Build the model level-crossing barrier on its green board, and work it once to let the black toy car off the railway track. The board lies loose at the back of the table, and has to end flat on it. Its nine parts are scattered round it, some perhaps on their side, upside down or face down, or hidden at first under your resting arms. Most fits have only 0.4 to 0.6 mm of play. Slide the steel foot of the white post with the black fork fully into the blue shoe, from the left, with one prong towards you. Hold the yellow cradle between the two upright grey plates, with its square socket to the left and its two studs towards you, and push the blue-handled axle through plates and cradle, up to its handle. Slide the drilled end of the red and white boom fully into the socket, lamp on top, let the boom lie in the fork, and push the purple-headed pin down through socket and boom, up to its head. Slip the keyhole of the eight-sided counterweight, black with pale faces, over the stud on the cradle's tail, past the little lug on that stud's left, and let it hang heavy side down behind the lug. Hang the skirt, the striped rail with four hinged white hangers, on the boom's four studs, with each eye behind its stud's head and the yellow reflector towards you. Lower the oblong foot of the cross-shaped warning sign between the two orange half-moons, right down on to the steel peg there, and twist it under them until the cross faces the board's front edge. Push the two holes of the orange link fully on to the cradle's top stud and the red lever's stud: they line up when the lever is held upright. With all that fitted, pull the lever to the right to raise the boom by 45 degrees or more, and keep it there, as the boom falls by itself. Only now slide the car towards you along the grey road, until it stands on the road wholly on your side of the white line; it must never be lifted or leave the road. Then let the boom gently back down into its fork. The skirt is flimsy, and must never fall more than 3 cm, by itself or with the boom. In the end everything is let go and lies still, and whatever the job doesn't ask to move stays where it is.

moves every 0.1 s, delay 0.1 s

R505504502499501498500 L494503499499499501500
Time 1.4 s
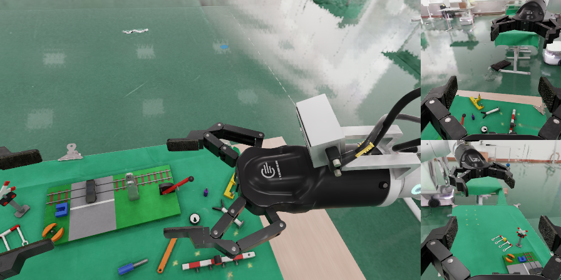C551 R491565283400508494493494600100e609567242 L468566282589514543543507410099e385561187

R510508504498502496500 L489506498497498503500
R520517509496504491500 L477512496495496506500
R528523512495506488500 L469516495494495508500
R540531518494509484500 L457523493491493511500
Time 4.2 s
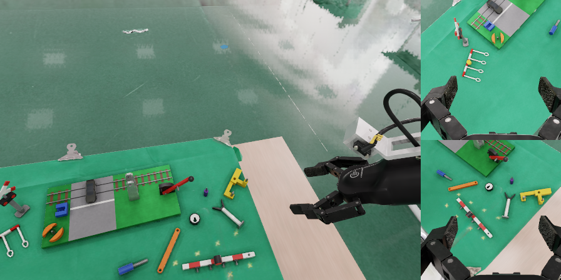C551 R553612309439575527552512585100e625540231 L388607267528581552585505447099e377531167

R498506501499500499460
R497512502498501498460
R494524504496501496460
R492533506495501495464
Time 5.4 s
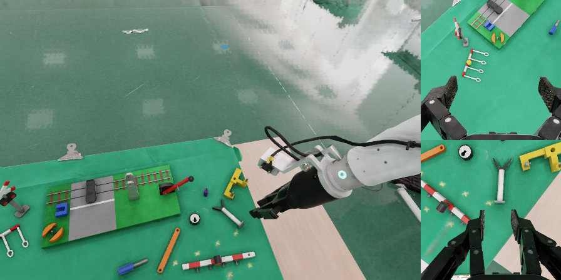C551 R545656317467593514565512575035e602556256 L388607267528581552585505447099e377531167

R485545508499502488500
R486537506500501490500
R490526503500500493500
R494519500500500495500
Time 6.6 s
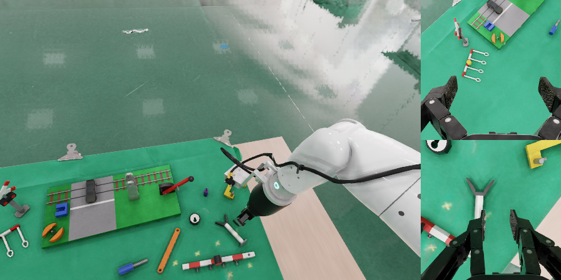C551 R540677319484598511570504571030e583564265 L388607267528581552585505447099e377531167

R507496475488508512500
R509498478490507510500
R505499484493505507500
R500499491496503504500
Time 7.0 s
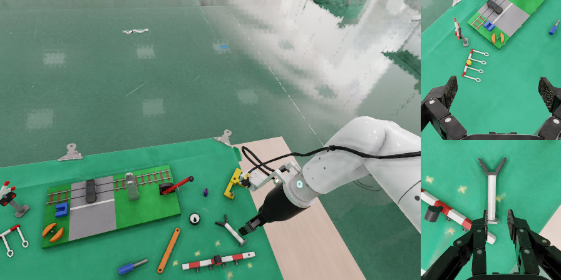C551 R542676310471596499574523564026e586563264 L388607267528581552585505447099e377531167

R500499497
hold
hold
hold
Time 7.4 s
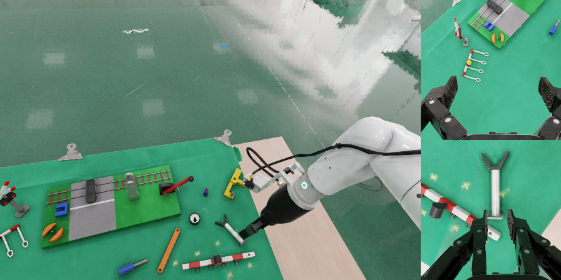C551 R543676309469595497574526562026e586563264 L388607267528581552585505447099e377531167

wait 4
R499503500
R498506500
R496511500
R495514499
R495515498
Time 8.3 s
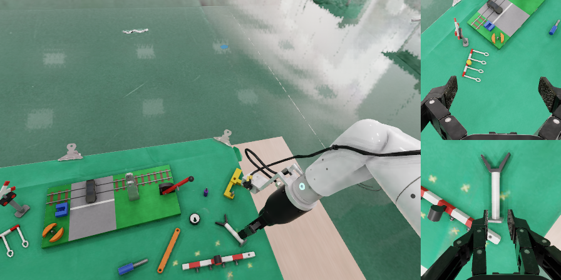C551 R542678309469595497574526562026e585563264 L388607267528581552585505447099e377531167

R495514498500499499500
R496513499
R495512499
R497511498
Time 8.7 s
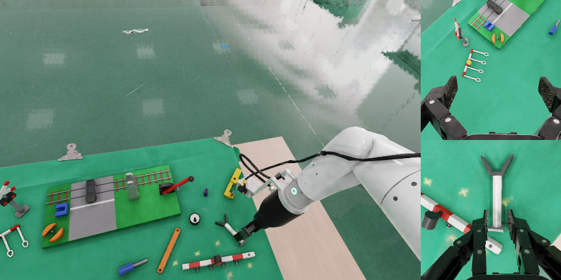C551 R540683309469595497574526562026e581565265 L388607267528581552585505447099e377531167

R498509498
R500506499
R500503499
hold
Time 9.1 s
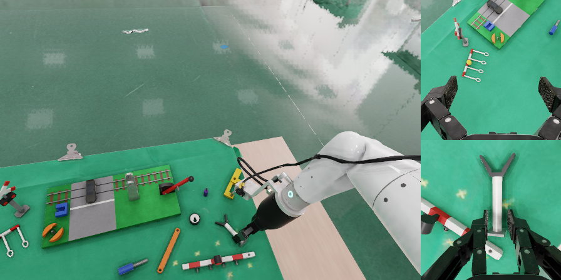C551 R539686309470595497574525562026e579566265 L388607267528581552585505447099e377531167

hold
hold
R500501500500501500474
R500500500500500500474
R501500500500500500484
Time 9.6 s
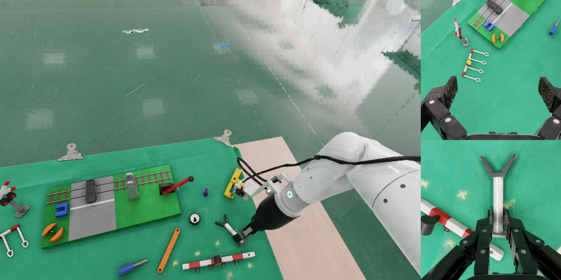C551 R539686309470595497574526562016e579567265 L388607267528581552585505447099e377531167

R501500500500500500489
R500500500500500500489
R500500500500500500489
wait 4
R500497500 L506501502500499498460
R500493500 L512501504500498495460
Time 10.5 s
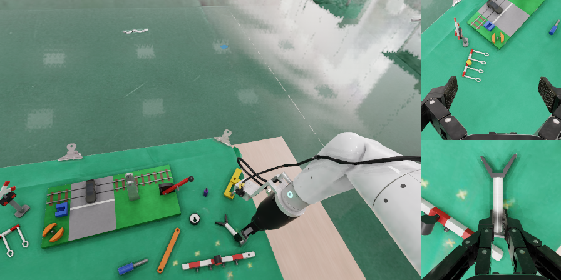C551 R539686309469595497574525562012e580566265 L388607268528580552585505447095e377531167

R499488500501498500490 L524502506499497490460
R499484500501496500490 L532503510499495486461
R492477500504487502490 L545505515499493480473
R485471501506479504490 L552506517498491476485
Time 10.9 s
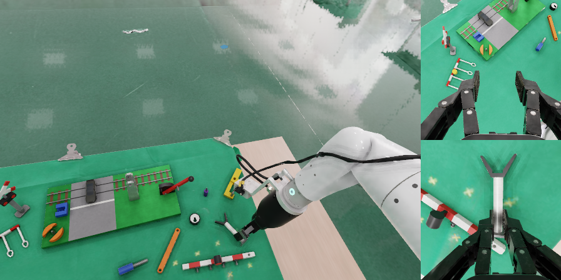C551 R538681308469595497570525567012e582565265 L398607271537575554587491452042e377533168

R470465500508472506490 L557507518497491474500
R458462500510467507490 L558507519497491474500
R446462499511465508490 L558511520496491475500
R443463498512466509490 L556514520496491477500
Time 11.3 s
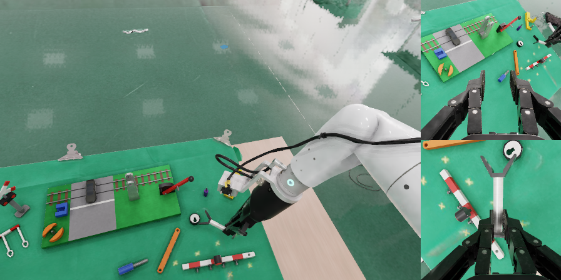C551 R529670308464593495540520589012e582561267 L417609278552563557585462463033e378537169

R440464497513466509490 L546516518498493483500
R440465497513467508490 L537516515498495487500
R438466497514468509490 L525513510499497492500
R438466496515470509490 L518509507499498495500
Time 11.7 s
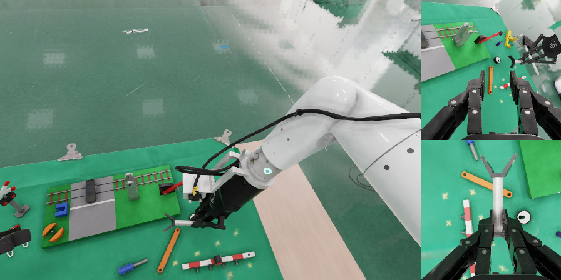C551 R503654307456589492486502599012e573557271 L436615286561550561576440474033e380547171

R440467494515471509490e480486509 L509505503
R439466495516471509490e477484510 L504502500
R440465495516473509490 L502501499
R439465493517473509490
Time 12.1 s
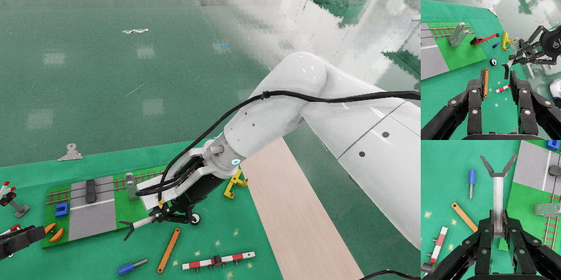C551 R480642305449586491448478582012e565552275 L439617287561549562574437476033e380550172

R440465491516475510490
R441464491515477510490
R451469492513482509490
R458472492510486508490
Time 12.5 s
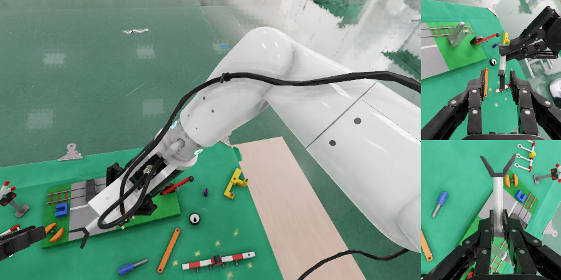C551 R458629302442581491429454553012e556549276 L439617287561549562574437476033e380550172

R472481494507490506490e492491502
R479485495504494504490e495491502
R491493498502497502490
R495496500
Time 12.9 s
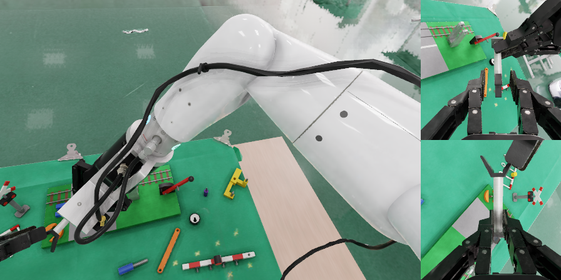C551 R447622300437577490426445540012e552547277 L439617287562549562574437476033e380550172

hold
R498499499
R498498499
R498498500
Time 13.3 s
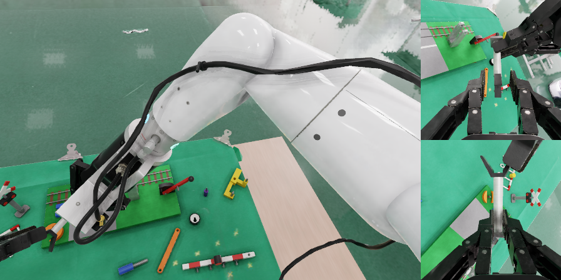C551 R447622300437577490426445539012e552546277 L439617287562549562574437476033e380550172

hold
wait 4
L501501501
L503503503
L507505506499500498500
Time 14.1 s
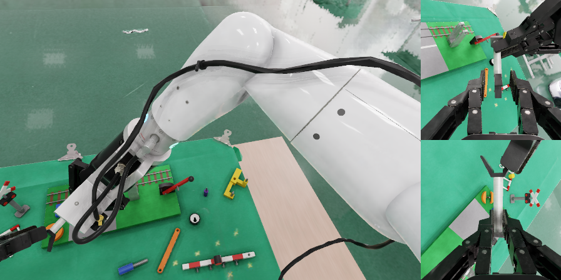C551 R446621300437577490426444539012e551546277 L439617287562549562574437476033e380550172

L509506508
L509507508499499498500
L508507508
L508507507
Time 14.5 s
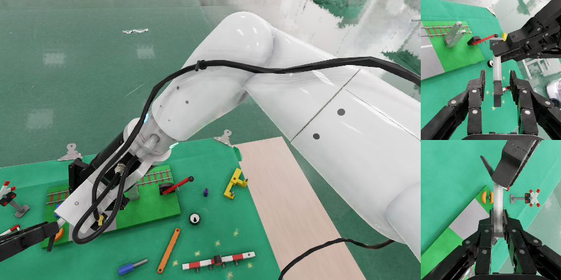C551 R446621300437577490426444539012e551546277 L443620291562548562573435477033e381554175

L507506507
L506504505
L504503505
L502502502
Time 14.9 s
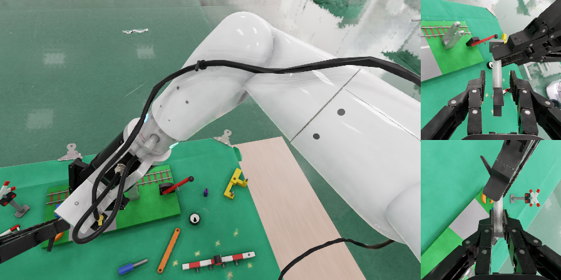C551 R446621300437577490426444539012e551546277 L446622293562548562573435477033e382556177

hold
hold
hold
L499501500499500500467
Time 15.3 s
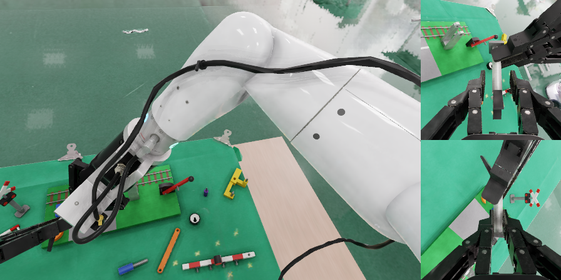C551 R446621300437577490426444539012e551546277 L446622294562548562572435477033e382556178

L499501500499500500467
L499500500500500500478
L500500500500500500489
L500500500500500500489
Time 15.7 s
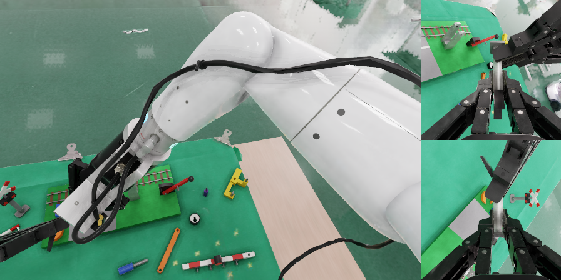C551 R446621300437577490426444539012e551546277 L446622294562548562573435478012e382556178

L500500500500500500489
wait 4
R500500500500500500515
R500500500500500500515
R500500500500500500513
hold
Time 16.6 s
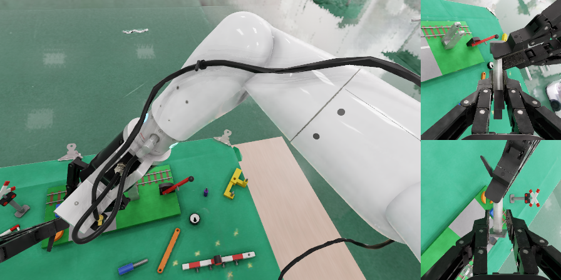C551 R446621300437577490426444539024e551546277 L446622294562548562573435478012e382556178

hold
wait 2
R503498500
R505495500
R509491501
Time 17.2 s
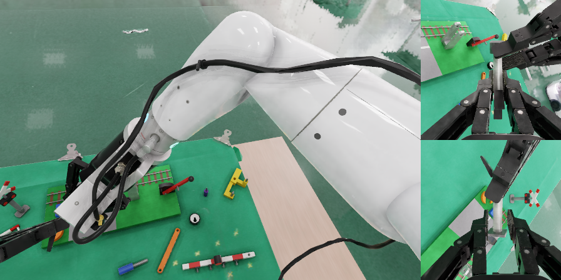C551 R447621300437577490427444539026e552546277 L446622294562548562573435478012e382556178

R511488502
R512487503
R512487502
R509490501
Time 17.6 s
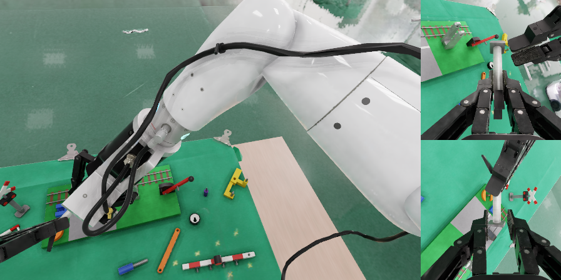C551 R451616300437577490427444539026e555544278 L446622294562548562573435478012e382556178

R507493501e509490502
R504497500e506492501
R502499502
hold
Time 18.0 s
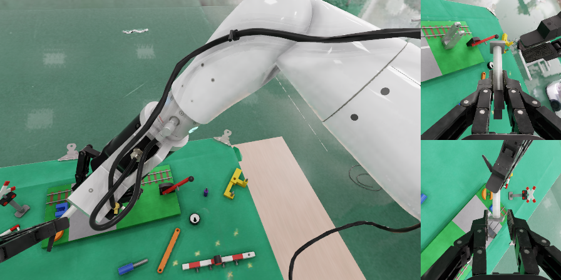C551 R453614301436577490427444539026e557541278 L446622294562548562573435478012e382556178

hold
hold
hold
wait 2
R500504503498505500534 L497503502502502504490
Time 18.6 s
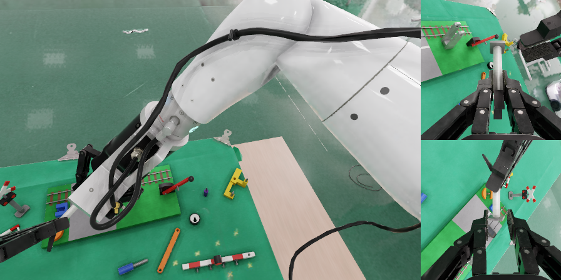C551 R453614301437577490427444539026e557541278 L446622294562548562573435478012e382556178

R499508507495509500534 L493506503504504509490
R499518516491516501524 L486511507508509517490
R498525522487523501507 L481514510512512522490
R498534530483531502500 L473519514514516529490
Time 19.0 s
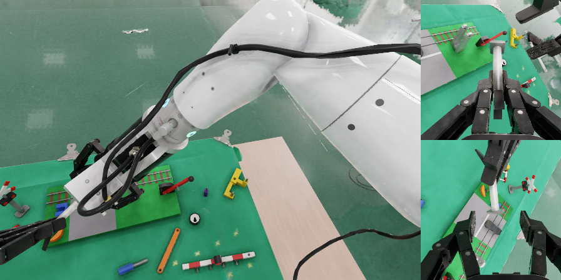C551 R452618305434575494436448556059e559544277 L442625295559553561580451466012e382556181

R497539535480537504500 L470524515515520534490
R498544539478540506500 L467524518516523537490
R497547540478541507500 L467526517514524537490
R497546539480540508500 L467526517512525536490
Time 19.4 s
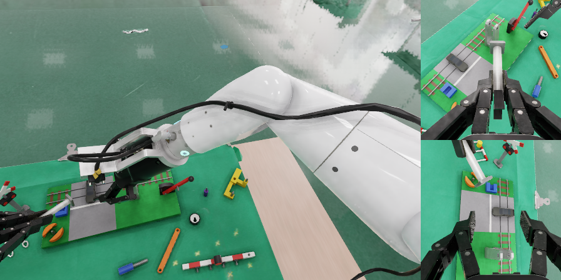C551 R450632320430571509480469593059e561556274 L430635301547567558577502436012e383556188

R496543536482537509500 L468525518511526536490
R497536528486530509500 L469525517509527536490
R498530523490524508500 L469525517507528536490
R498521515493516506500 L469524517505529535490
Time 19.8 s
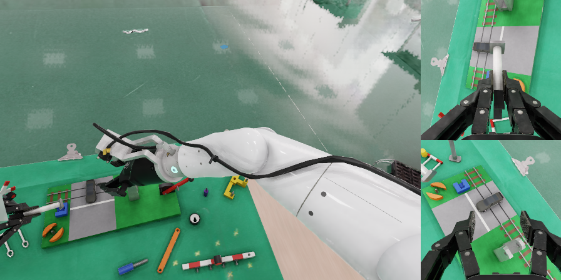C551 R449646333430567526527491596059e560566269 L418644307533577554541540418012e385556198

R499515509495511504500e496506497 L471524516504530534490
R498506505498506502500e499500500 L474523516502531534490
R500502501 L475523516501532534490
R499498501 L480521517500533533490
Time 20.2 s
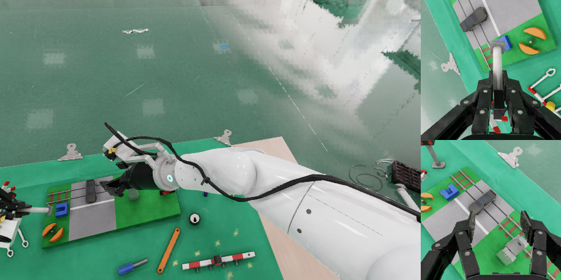C551 R449653337432565533544500590059e558570267 L405656313512587548471549418012e390556211

L481522516499532532490
L489522517498534531490
L494521517497535530490
L503518514497530524490
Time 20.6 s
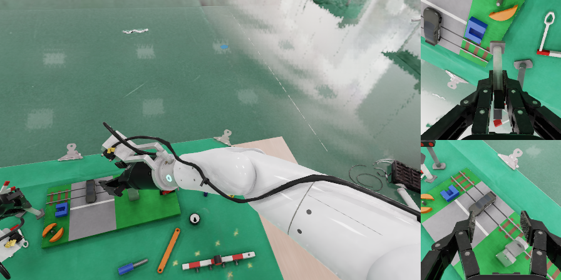C551 R448652338431565534544500590059e558570267 L398666319494589544420522445012e398557221

L509514512497525519490
L512508509499515511490
L512502508500506505490
L509500505
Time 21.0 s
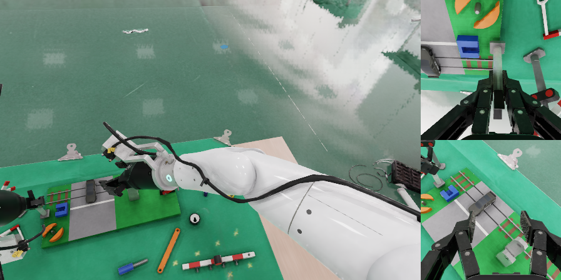C551 R448652338431565534544500590059e558570267 L402671323486589544405500470012e404559227

L508500503
L502499502
L500499501
L499498501
